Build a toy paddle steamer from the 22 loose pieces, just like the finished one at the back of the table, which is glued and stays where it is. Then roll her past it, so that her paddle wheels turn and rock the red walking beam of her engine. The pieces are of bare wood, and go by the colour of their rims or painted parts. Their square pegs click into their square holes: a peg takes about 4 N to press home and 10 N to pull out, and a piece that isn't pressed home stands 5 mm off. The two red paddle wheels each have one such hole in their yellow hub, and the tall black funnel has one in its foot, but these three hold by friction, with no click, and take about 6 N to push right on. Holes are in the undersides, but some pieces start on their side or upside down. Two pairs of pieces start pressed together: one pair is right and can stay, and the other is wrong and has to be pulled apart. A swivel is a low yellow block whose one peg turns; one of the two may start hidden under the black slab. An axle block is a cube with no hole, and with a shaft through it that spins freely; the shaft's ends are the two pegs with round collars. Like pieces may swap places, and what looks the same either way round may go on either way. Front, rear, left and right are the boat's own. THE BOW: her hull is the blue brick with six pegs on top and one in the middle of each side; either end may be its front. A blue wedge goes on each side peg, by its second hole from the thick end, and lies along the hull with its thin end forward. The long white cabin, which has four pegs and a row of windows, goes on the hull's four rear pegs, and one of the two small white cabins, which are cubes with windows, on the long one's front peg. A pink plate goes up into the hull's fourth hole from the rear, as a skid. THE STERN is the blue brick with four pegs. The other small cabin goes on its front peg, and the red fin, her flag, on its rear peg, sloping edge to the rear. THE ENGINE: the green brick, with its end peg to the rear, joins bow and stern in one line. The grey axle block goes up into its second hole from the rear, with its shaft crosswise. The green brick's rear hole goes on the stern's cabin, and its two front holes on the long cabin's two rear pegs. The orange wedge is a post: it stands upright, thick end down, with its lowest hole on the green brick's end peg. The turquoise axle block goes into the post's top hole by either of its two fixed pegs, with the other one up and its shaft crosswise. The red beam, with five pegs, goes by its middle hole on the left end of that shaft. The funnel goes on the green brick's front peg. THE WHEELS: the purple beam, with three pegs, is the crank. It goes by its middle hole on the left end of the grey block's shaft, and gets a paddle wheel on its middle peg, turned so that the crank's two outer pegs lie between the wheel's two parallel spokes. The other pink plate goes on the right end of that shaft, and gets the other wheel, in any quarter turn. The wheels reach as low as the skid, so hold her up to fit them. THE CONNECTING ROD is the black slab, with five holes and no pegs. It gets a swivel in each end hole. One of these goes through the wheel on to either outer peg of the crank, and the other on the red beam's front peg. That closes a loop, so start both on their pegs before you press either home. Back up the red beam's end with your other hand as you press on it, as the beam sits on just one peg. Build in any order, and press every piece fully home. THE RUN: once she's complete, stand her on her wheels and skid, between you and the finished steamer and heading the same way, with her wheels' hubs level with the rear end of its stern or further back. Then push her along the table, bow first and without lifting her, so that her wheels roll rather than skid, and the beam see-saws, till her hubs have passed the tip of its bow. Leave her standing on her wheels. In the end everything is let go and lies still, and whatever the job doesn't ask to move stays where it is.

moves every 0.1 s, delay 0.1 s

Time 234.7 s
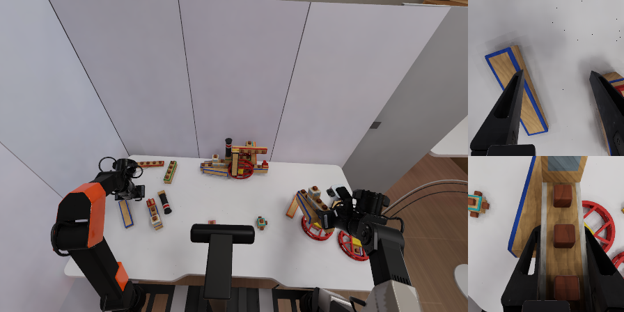C546 R582652338484572568597500523031 L397687366483594531595508529058

L488499486499490495500
L490501485499490494500
L488501483498489495500
L491500487498492496500
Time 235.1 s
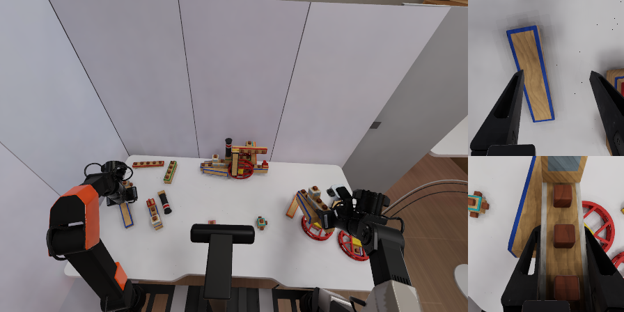C546 R582652338484571568597500523031 L393687361485595527591503541058

L494502491499494497500
L495504493499495497500
L495505493499495497500
L495505494499495498500
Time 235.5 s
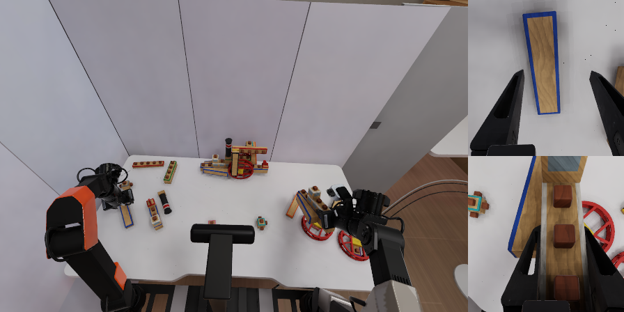C546 R582652338484571568597500523031 L391688359487596525589500546058

L496506494499495498500
L496506494499495498500
L496504495500496498500
L497502497
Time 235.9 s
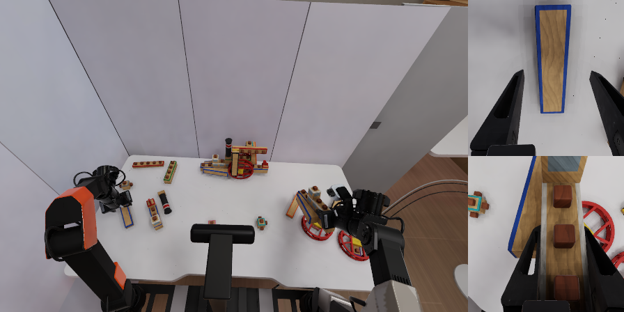C546 R582652338484571568597500523031 L390690357487596523586499551058

hold
hold
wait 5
L499508503
L498515504500499500500
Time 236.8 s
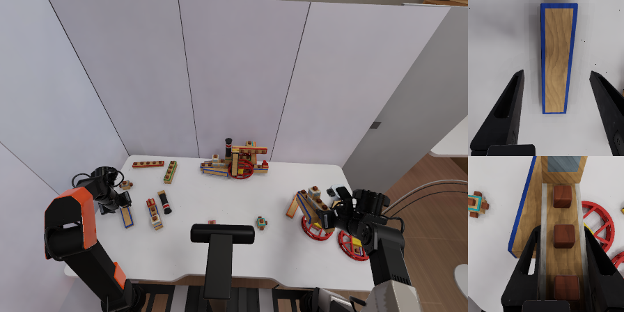C546 R582652338484571568597500523031 L389691356488596524585498552058

L498518503
L499517502
L499514502
L499511502
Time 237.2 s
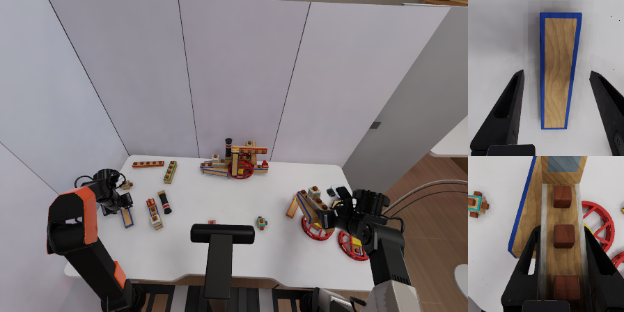C546 R582652338484571568597500523031 L388696358487596524585498553058

L499510502
L499510502
L500508501
L500508500
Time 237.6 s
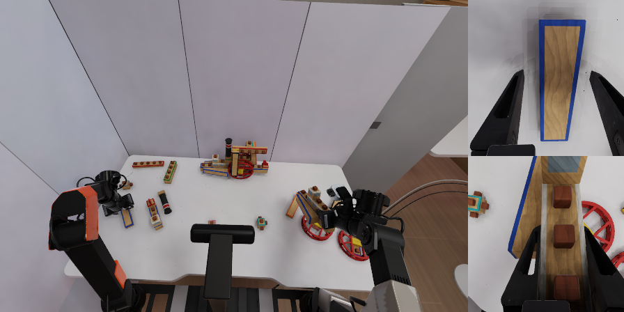C546 R582652338484571568597500523031 L388699359487596524585498553058

L499507501
L500506500499500499460
L500503500499500499460
L500502500499500500460
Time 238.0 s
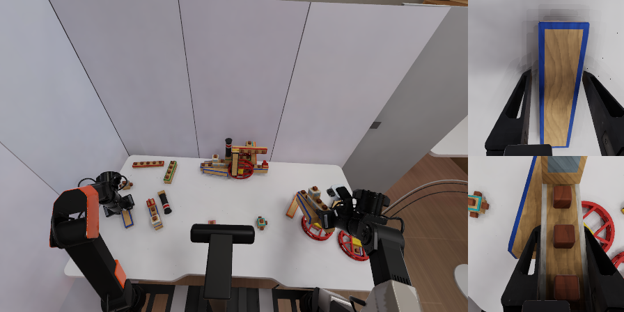C546 R582652338484571568597500523031 L388701359488596524585497553038

L500501500499500500469
L500502500499501500469
L500502500499501500469
hold
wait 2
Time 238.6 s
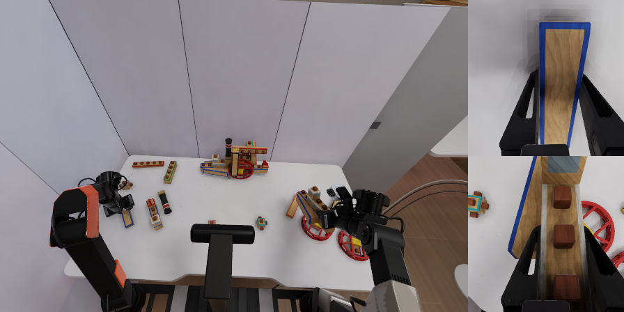C546 R582652338484571568597500523031 L388701359488596524585497553032

hold
hold
R492502501500492498490
R485503501501485495490
R480504501501481495490
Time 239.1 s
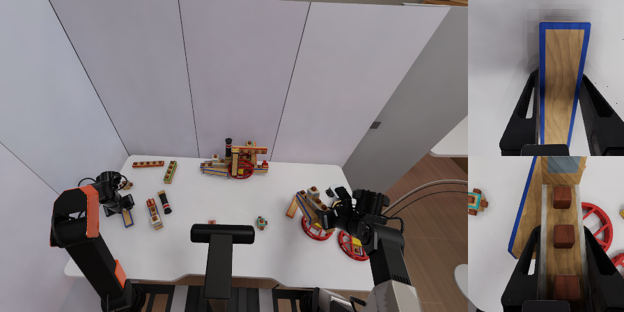C546 R581652339482571568596496529031 L388701359488596524585497553032

R480504501500480495490
R480504501500481495490
R480504501501481496490
R480504501501480496490
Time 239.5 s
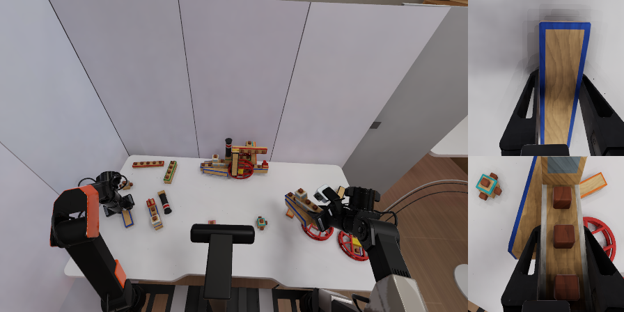C546 R573653339471572563584488553031 L388701359488596524585497553032

R481504501501481496490
R480504501502481496490
R480504501502480496490
R480504501503480496490
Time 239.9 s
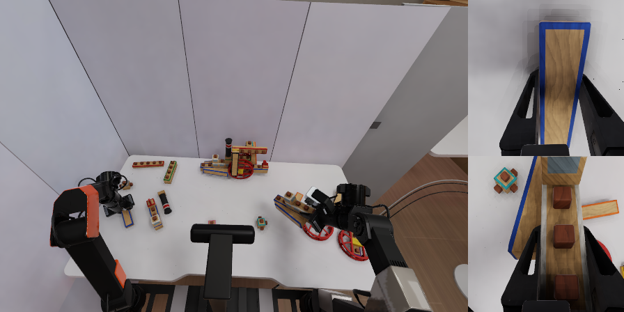C546 R565654339459573555562479575031 L388701359488596524585497553032

R480504501503481497490
R479504501503481497490
R479504502503480497490
R479504502504480498490
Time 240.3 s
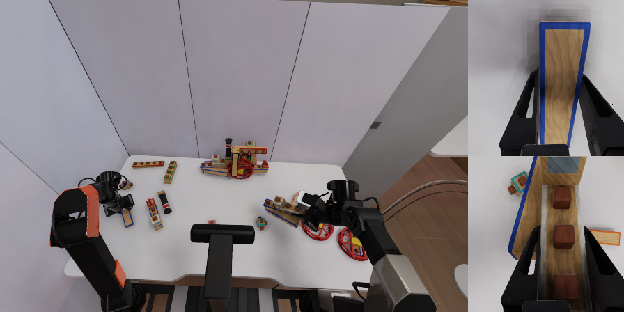C546 R559655340450573547542472587031 L388701359488596524585497553032

R480504501504481499490
R480504501504481499490 L502488500
R479504501504480498490 L503476500
R481504501504482499490 L511466500503504499490
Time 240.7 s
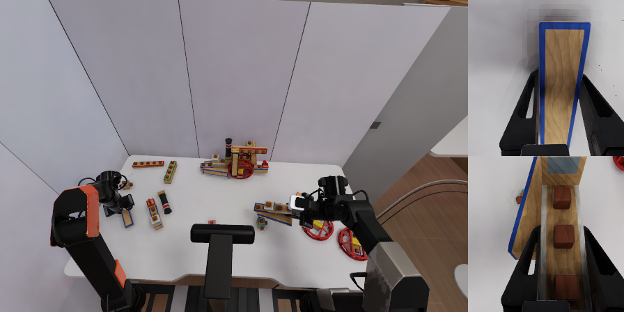C546 R551656340442572538516465592031 L388700358489597521585498553032

R483504500503485500490 L519461502506508498490
R486504500502488500490 L523462501506509497490
R486502500503488500490 L526465500507509497490
R486502500503487500490 L530468499507511497490
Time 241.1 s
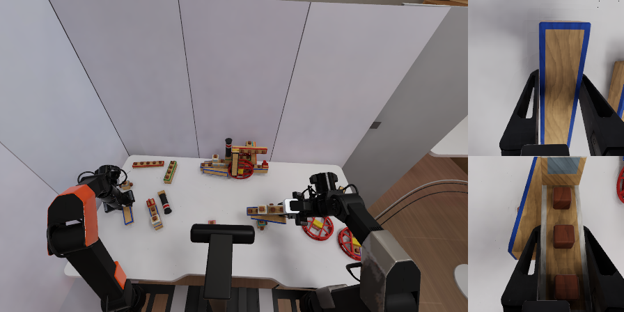C546 R545658341436571529495459591031 L395689358496597524589493545032

R486502500503487501490 L534468498507512496490
R491503500501492501490 L523475500506508497490
R490503499501492500490 L523476499506509497490
R488502499503489500490 L529475497506511496490
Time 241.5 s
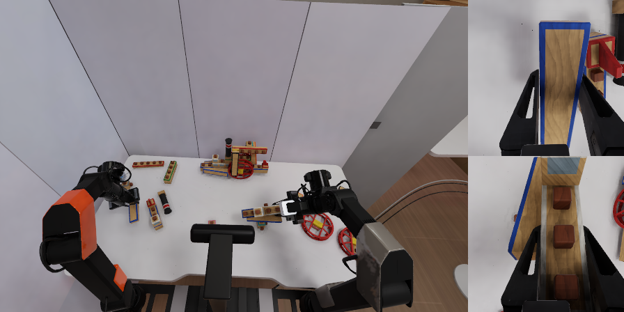C546 R541658341432570523483454587031 L405681357505596528594486532032

R485502499504487501490 L535473497506513495490
R485503499503487501490 L536471497507513495490
R485503499503486502490 L536473497506513495490
R486503499503487502490 L535474496506513495490
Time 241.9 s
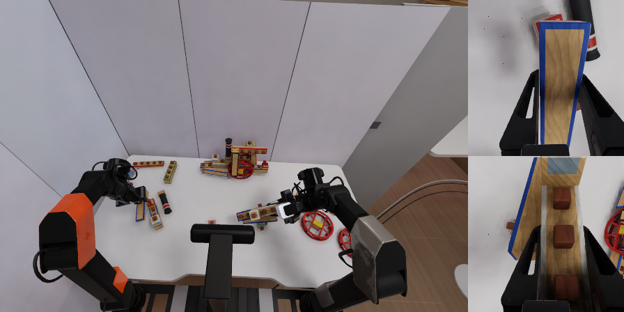C546 R536659341428568515468448579031 L418674356517594531596478516032

R486504499503487501490 L535476496506513495490
R484504499504486501490 L536476495506514494490
R485503499503488502490 L535478495505513494490
R485504499503488502490 L535479495505513494490
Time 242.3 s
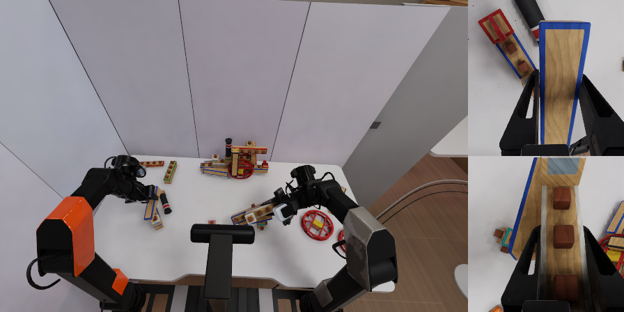C546 R532660342426567509456443569031 L430668355528591531596471500032

R485503499504486503490 L537480495505514494490
R485503498503487503490 L534481495505513494490
R485504499502488502490 L534482495505513494490
R484504499503487503490 L536483494505514494490
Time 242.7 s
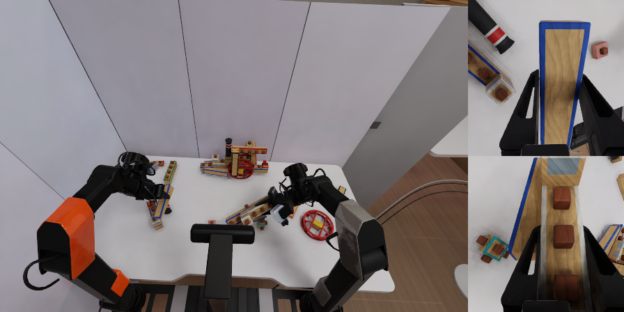C546 R526660342423564499446436555031 L444662353541587528591463481032

R486503499503488503490 L533485494504513494490
R486504499503488503490 L534486494504513493490
R485504498504487503490 L536486495504514493490
R486503498503489503490 L533487495504513494490
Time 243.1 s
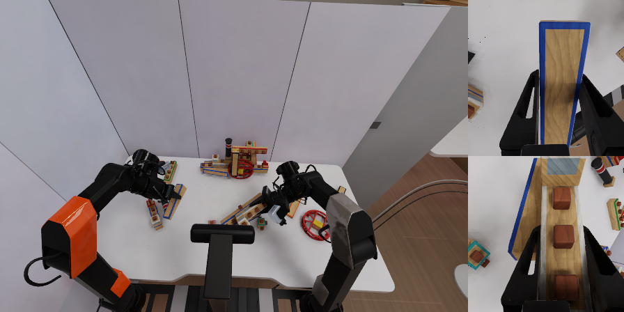C546 R521661342422562492441431541031 L455659351551583523584457466032

R488503498501490503490 L534488496504513493490
R488503498502490504490 L537489495503514492490
R489503498501492503490 L533490495503512494490
R493502498500496501490 L533491495503512494490
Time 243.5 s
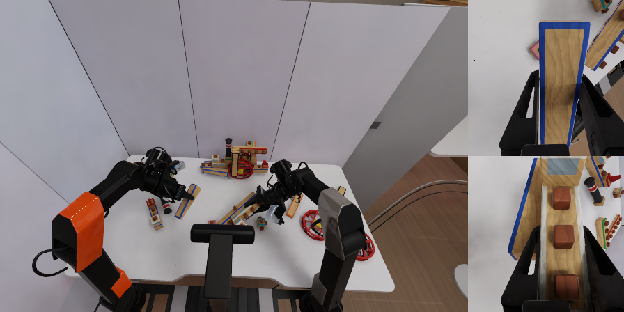C546 R517662342421559484439426528031 L470656350562577514572451450032

R497500498 L537491494503514492490
R499500497 L533492495503513493490
R499500497 L533495495503512493490
R499500497 L536495495503514492490
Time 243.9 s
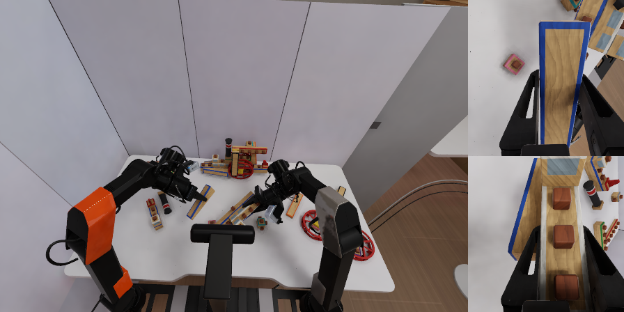C546 R516662343421559484439426527031 L481655348570572506559447440032

R499500497 L532495495502513493490
R500499497 L529499496502510494490
R500499498 L527501496502509495490
L525501494502509495490
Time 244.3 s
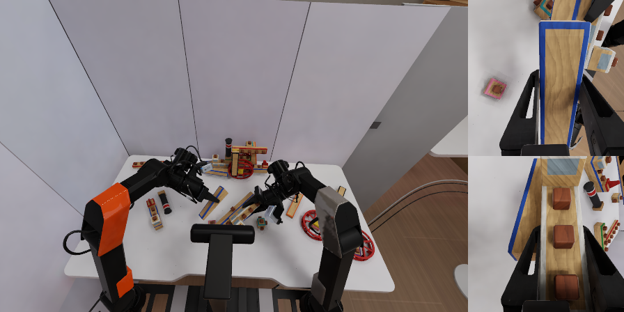C546 R516662342421559483439426528031 L492655347575566496545444431032

L517499496501506496490
L512500496501504497490
L510500496501503497490
L510499495502503497490
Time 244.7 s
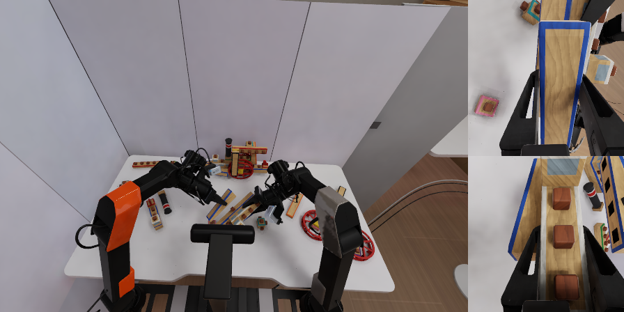C546 R516662342421559483439426528031 L499658346577563490537442427032

L508499495502502498490
L506498496
L505498497
L504498498
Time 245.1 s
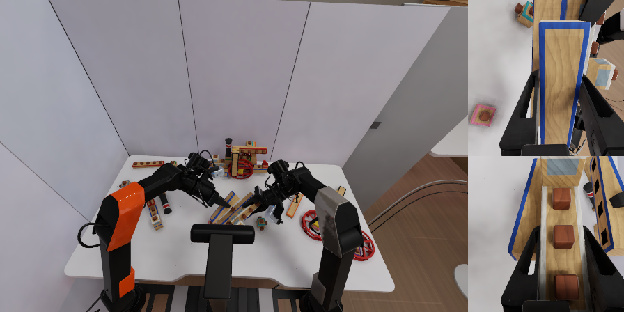C546 R516662342421559483439426528031 L501659345578562489535442426032

L503499498
L503500498500500499490
L502498498
L501495498
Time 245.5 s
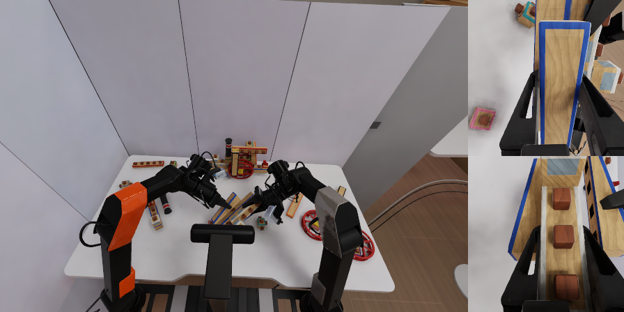C546 R516662342421559483439426528031 L503661345578562488535442426032

L500493498
L500493498
L500493498
L500493499
L500493499
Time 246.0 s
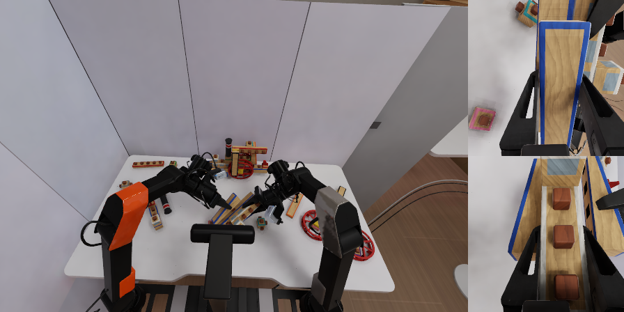C546 R516662342421559483439426528031 L503662345578562488535442427032

L500495499
L500497499
hold
hold
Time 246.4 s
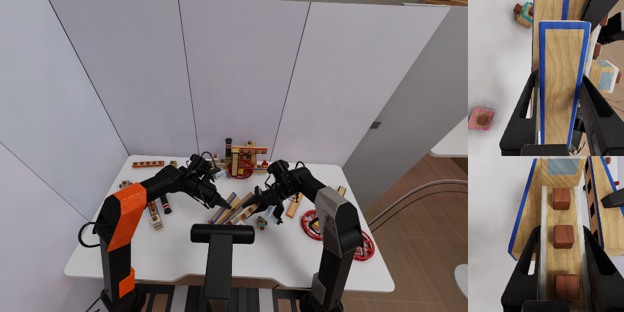C546 R516662342421559483439426528031 L503660345578562489535442426032

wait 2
L501502502501501500490
L502504503501502500490
L502505504501502499490
L501507505501502499490
L501507506501503499490
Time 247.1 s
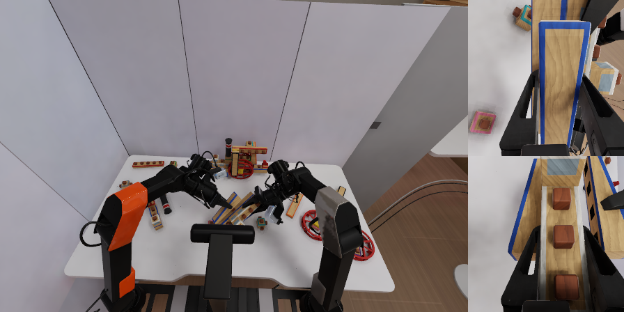C546 R516662342421559483439426528031 L504661345579560488532443424032

L501508506501502499490
L500507505
L499504503
L498502502
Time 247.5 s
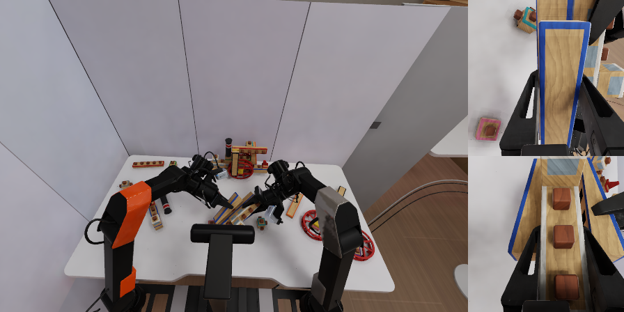C546 R516662342421559483439426528031 L504663346579560487530444423032

L499501502
L499502501
L500502501500500501490
L501504499
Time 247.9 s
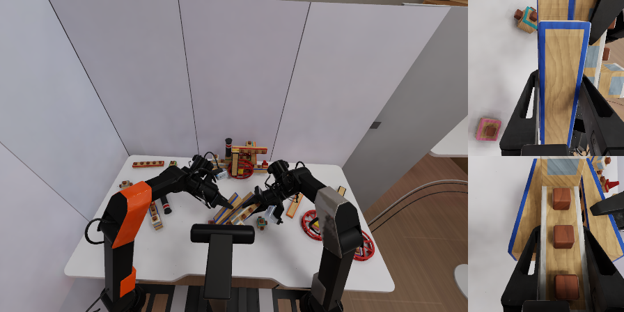C546 R516662342421559483439426528031 L504663346579560487530444423032

L503505499
L503506499
L504505498
L503504498
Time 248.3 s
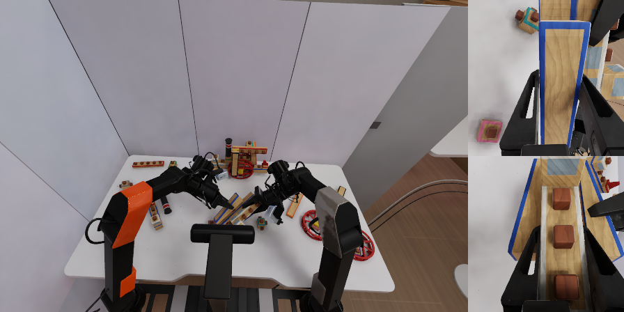C546 R516662342421559483438426528031 L505663346579560487530444422032

L502504497
L501503497
L501503497
L501503497
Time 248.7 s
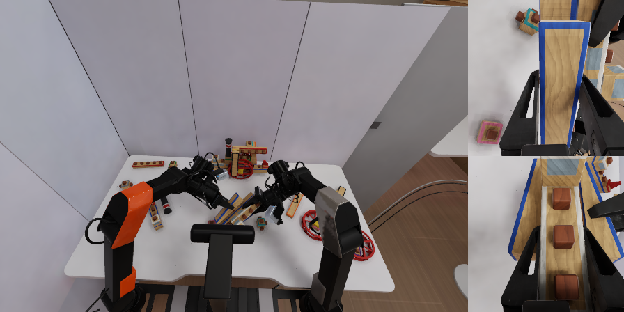C546 R516663342422559483438427528031 L505664346579560488530445422032

L501503497
L501503498
L501503498
L501502498
L501502499
L501502499
L501502499
L501502499
L501502499
L501502499
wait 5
L497497502
L493493504
L489490503499501499490
L485488501498501498490
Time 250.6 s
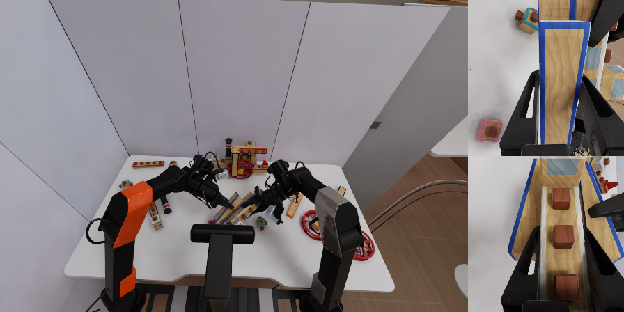C546 R515662342420558483440425527032 L504662346579560486528444422032

R502503499 L488491502
R503505499 L492492505
R503505498498501498490 L496495505502498499490
R503504498 L498497505502498498490
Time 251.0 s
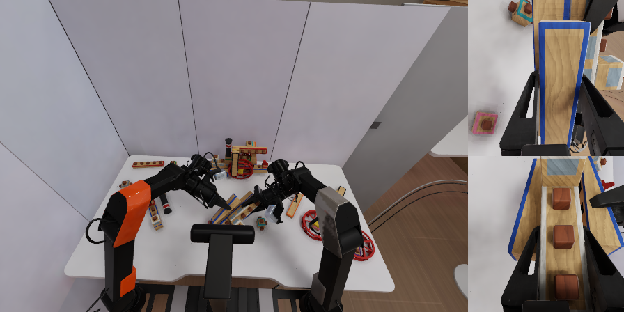C546 R515662342420558483440425527032 L503662345578560482527441424032

R502503499 L498498505502498499490
R501502499 L499498505
L499496505502498499490
L498495504
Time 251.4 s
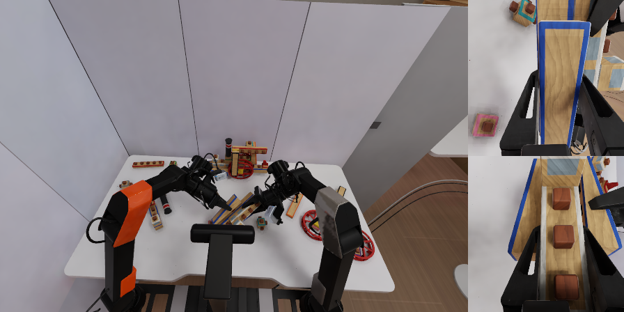C546 R516662342421559483439426527032 L503664345578560483528441424031

L497494504
L497494504
L496493505
L496493505
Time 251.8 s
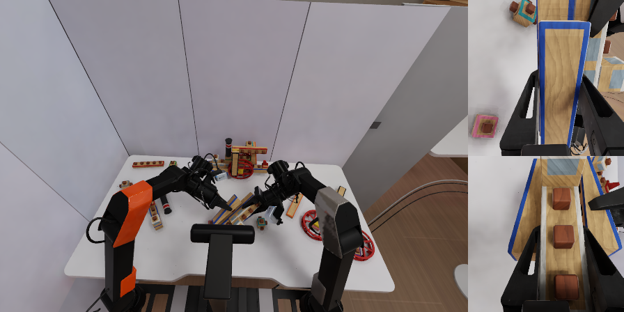C546 R516662341421559483439426528032 L503664345578560483528441424031

L497495505
L498496503
L498497503
L498498502
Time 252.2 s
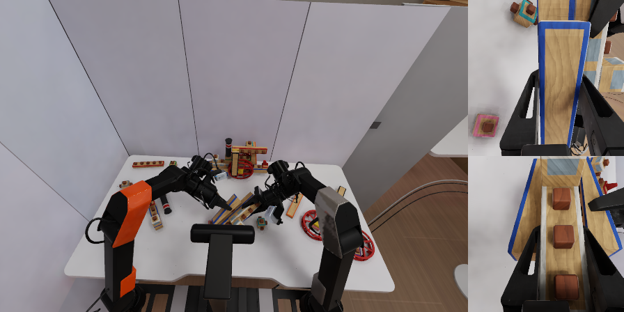C546 R516662341421558482439426528032 L503663345579560483528442424031

L499499502
hold
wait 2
L501500500501499501490
L501499500502498501490
